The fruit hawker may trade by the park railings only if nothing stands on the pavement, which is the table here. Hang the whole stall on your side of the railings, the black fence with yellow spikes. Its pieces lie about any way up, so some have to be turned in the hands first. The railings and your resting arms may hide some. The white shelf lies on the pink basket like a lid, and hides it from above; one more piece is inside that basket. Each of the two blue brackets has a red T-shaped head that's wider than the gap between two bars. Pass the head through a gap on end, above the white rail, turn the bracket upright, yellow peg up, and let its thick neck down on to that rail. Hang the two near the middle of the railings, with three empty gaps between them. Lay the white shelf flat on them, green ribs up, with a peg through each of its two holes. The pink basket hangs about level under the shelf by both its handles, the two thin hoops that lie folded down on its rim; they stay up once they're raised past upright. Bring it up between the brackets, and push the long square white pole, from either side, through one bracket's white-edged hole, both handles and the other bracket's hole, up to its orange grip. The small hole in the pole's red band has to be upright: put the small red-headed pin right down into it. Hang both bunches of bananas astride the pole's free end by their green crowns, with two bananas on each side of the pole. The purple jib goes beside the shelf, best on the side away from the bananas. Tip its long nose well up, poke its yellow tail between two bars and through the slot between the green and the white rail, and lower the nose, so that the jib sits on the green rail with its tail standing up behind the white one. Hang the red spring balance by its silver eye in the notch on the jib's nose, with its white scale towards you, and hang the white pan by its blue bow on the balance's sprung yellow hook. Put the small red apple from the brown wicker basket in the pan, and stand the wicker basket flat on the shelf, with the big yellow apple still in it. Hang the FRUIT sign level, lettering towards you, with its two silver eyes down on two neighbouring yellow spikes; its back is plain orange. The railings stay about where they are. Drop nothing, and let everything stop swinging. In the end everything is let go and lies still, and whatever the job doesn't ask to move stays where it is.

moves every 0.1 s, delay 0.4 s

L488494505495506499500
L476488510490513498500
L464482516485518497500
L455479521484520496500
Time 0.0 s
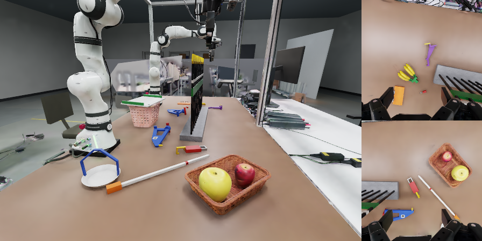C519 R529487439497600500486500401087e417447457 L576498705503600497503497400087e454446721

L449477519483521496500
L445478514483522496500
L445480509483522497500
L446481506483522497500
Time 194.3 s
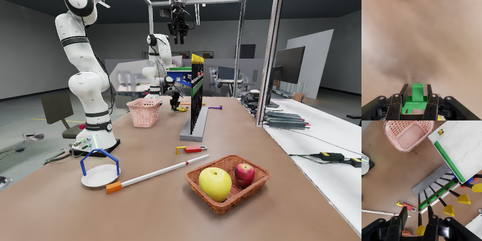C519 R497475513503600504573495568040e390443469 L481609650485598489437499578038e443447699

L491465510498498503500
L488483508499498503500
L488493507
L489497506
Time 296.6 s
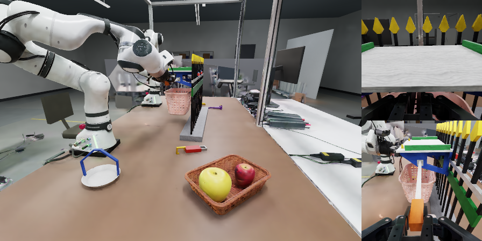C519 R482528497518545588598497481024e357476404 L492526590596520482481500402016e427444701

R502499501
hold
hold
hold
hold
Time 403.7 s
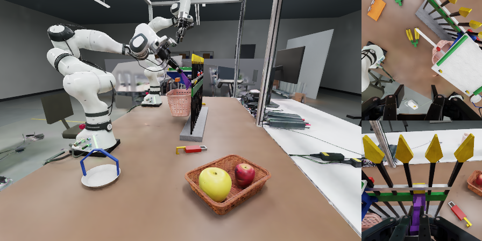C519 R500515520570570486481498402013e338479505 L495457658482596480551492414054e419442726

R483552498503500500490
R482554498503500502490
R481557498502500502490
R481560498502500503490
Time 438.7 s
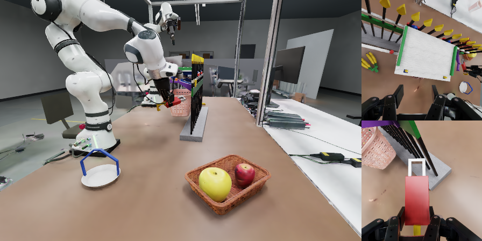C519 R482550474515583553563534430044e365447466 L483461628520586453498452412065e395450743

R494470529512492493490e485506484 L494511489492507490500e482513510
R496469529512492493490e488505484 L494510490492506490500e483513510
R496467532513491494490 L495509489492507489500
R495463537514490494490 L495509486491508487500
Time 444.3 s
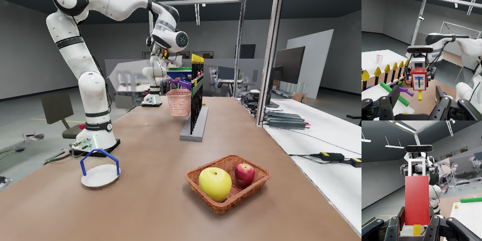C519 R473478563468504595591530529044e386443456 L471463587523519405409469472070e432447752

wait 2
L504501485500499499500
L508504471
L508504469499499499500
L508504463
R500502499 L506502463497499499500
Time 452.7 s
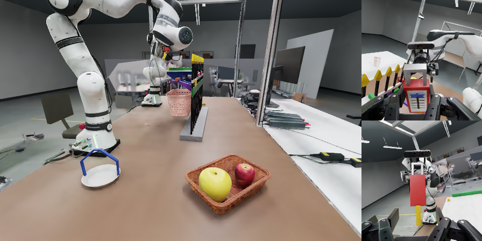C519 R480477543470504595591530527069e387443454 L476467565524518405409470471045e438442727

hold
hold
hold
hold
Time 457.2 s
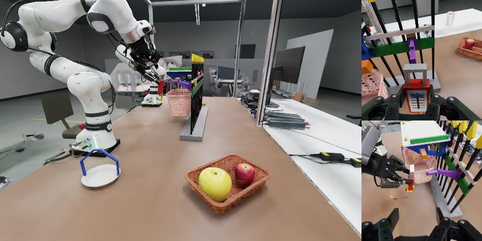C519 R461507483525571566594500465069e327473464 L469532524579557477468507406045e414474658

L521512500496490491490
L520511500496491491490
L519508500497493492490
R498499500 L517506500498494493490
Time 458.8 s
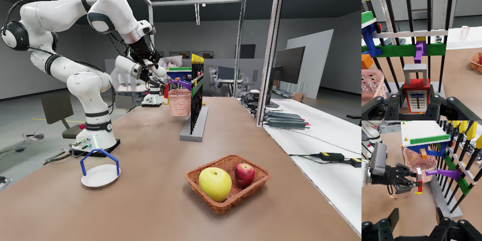C519 R461508483525571566594500465069e327472465 L477538524588546486483503402045e414484651

hold
hold
hold
hold
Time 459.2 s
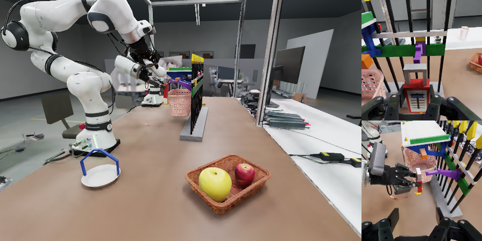C519 R461508483525571566594500465069e328472465 L476537523588546486483503402045e414484651

hold
L503500501
L506499500500500499490
L509499500
L512499499499501498490
L510500499
L510500498
L510501497498502499490
L509501496498502499490
L507502496498502500490
L504503496
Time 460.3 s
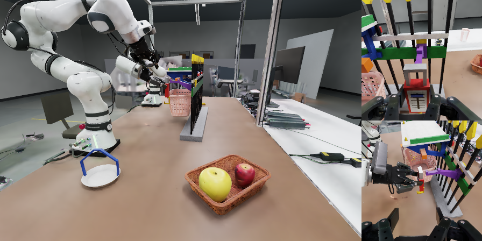C519 R461508483525571566594500465069e328472465 L479537524589544486483503401045e415484651

L503502496498502501490
L502502496498502501490
L502502496
L502502497
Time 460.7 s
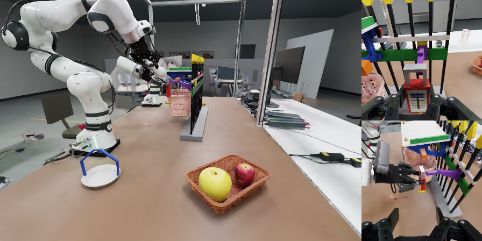C519 R461508483525571566594500465069e328472465 L480536524589543486483503401045e415484651

L501501499
hold
hold
hold
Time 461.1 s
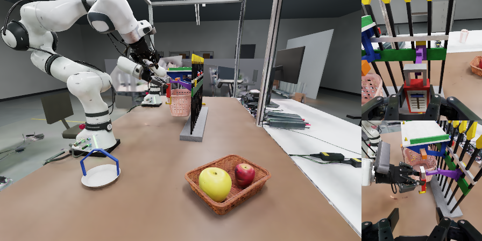C519 R461508483525571566594500465069e328472465 L481537523589544485482502402045e415484651

hold
L503499500
L507499500
L510499499
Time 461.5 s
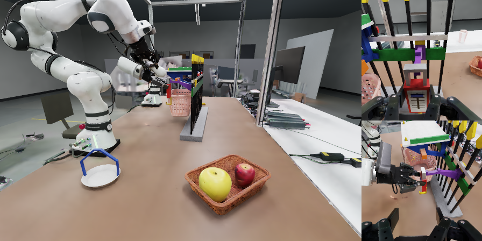C519 R461508483525571566594500465069e328472465 L481537522588544484481501402045e415484651

L512500498
L513500497
L513500496
L513500496
L512500495
L512501494
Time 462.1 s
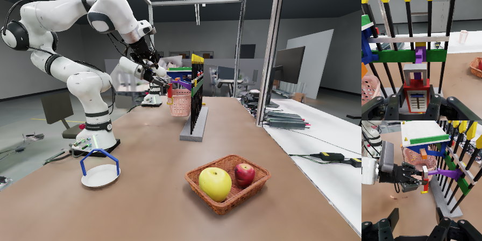C519 R461508483525571566594500465069e328472465 L484537522589544484482501402045e416484651

L511502494
L508502493
L506505493
L504507493
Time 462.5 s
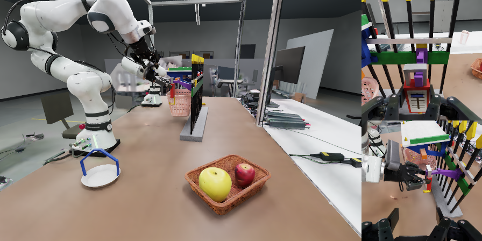C519 R461508483525571566594500465069e328472465 L487537522588544484482500402045e418484651

L503510493
L502511493
L502509494
L502507494
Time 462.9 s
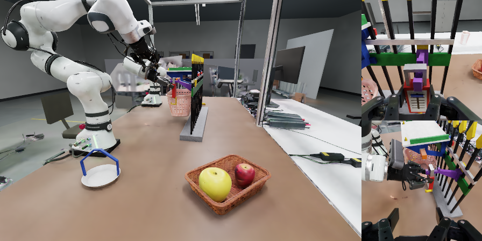C519 R461508483525571566594500465069e328472465 L490537522588544484482499402045e419485651

L502504494
L502503494
L502503494
L502503494
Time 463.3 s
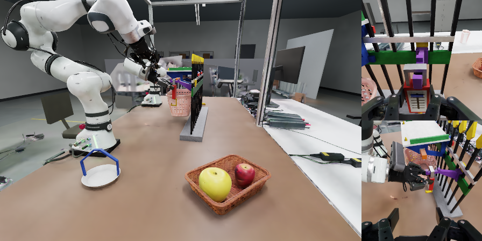C519 R461508483525571566594500465069e328472465 L490539522588544484482500402045e419485650

L501502494
L501501494
L501501495
L500500497
hold
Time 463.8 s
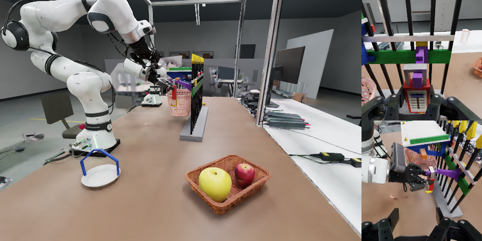C519 R461508483525571566594500465069e328472465 L490540522588544484482501402045e419486650

hold
L499500502
L499500503
L499500503
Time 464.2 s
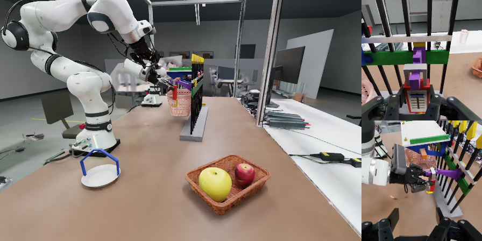C519 R461508483525571566594500465069e328472465 L491540520589543483481501402045e419487649

L499500503
L499500503
L499500503
L500500503
L500500502
L499500502
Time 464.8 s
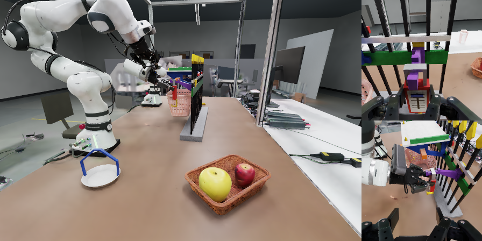C519 R461508483525571566594500465069e328472465 L490540520588544483481501402045e419488649

hold
hold
L499500501500500500525
L499500501500500500525
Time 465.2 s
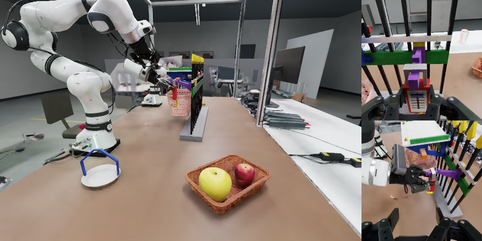C519 R461508483525571566594500465069e328472465 L490540520588544484481501402045e419488649

L499500501500500500525
L499500501500500500518
L499500501500500500509
hold
hold
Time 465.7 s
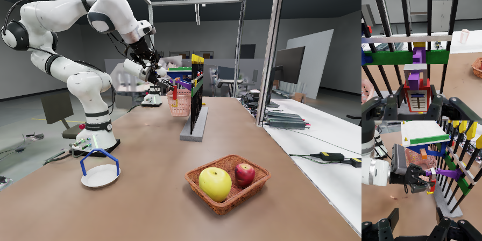C519 R461508483525571566594500465069e328472465 L491540521589544484482501402060e419488649

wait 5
L495498502
L489496503
L479491505
L474488506
L474489507
L477490508
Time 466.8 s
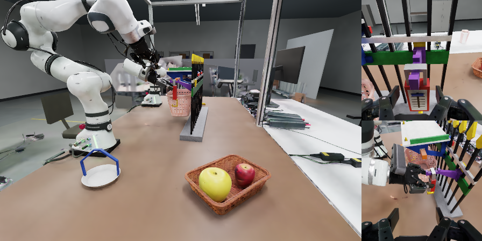C519 R461508483525571566594500465069e328472465 L490540521589544484482501402070e419488649

L482493507
L487495507
L490497506
L492498505
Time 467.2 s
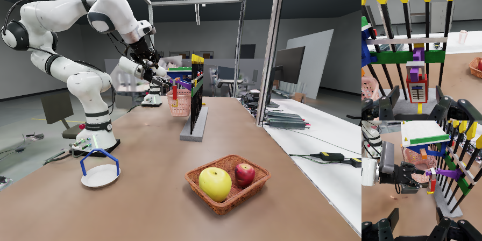C519 R461508483525571566594500465069e328472465 L482535521589543484481502402070e416485650

L492498504
L492498504
L491498504
L493498504
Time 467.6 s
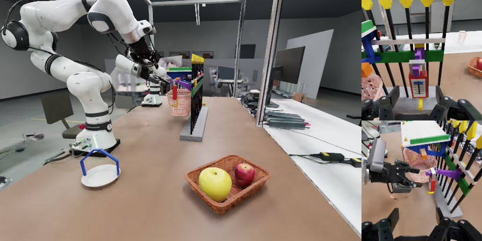C519 R461508483525571566594500465069e328472465 L478533522589543484481502402070e414484652

L496499503
L499501503
L500502502
L501502502
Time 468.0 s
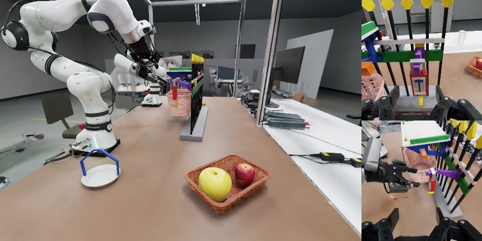C519 R461508483525571566594500465069e328472465 L475532523589543484481502402070e413483652

L500502502
hold
hold
hold
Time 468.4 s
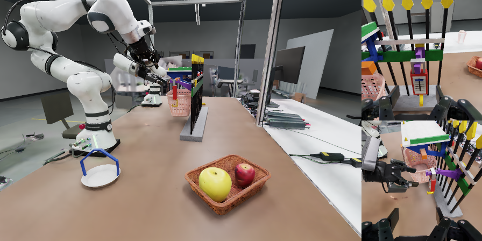C519 R461508483525571566594500465069e328472465 L475532523589543484481502402070e413482653

hold
hold
L500499498
L501499498
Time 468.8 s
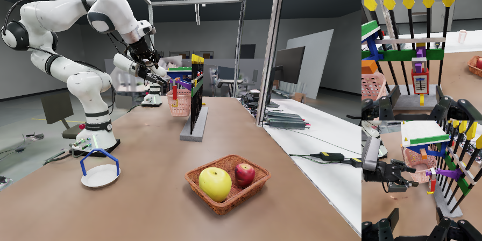C519 R461508483525571566594500465069e328472465 L475533524588544485482502402070e413482653

L501499498
R498508490498504503500 L497485503499500500500
R495515481495507507500 L493472508499498501500
R493522472493509510500 L490460513498497502500
R494519476494507508500 L492466514499497502500
R493522475494508509500 L494466518500496503500
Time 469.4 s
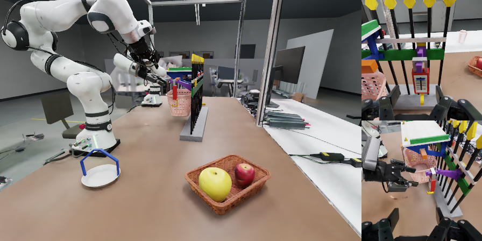C519 R461508483525571566593501464069e328472466 L475532524588544485482501402070e413481654

R492525473493508511500 L496467522501495504500
R491530469492510513500 L497465526501494505500
R493525476494507510500 L497475521502496505500
R493526476493508511500 L499476525502496506500
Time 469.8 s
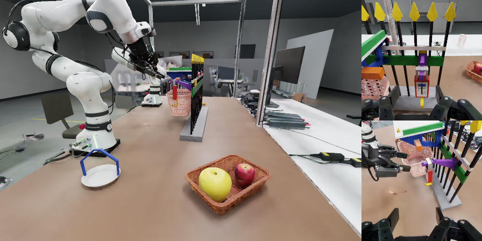C519 R460512477525576560590505457069e328472468 L472521526588544485484497401070e412477656

R492527474492508512500 L502476529502495507500
R491530470491509513500 L505474534501494508500
R492524477493507511500 L504480528501496507500
R492525476494508511500 L507483532501495507500
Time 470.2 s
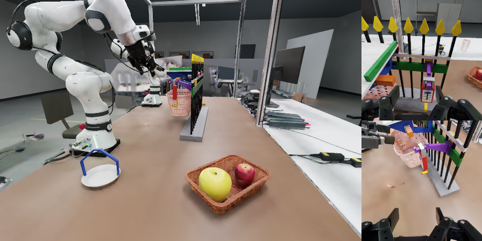C519 R459517469522582553585510449069e330471471 L472510532588546488489494401069e413471660

R491526474493508512500 L510486536501495508500
R490529470492509513500 L513486542501493508500
R492524476493507511500 L510490534500495507500
R492525476493508511470e516488509 L513494536499494508500
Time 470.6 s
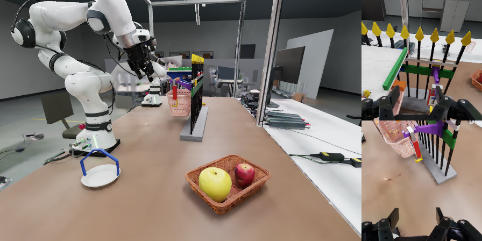C519 R457523462519587546580514441069e332468475 L474502539586550491495492401069e414465666

R492526473493509512470e518486508 L515498540499494508500
R492529469492510512474 L519500545498492509500
R495524475493508509484 L515501537498494507500
R496525473493508510494 L515503539498494508500
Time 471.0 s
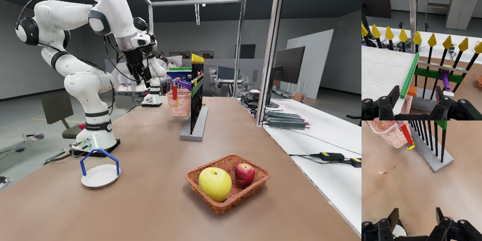C519 R455529455513591539573518434066e336466477 L478497548584554495500491400069e417459672

R496527471492509510500 L515506541497494508500
R495530467491510512500 L517508544497493509500
R496525474492508509500 L514507535497494507500
R496526473492508510500 L514507536497495508500
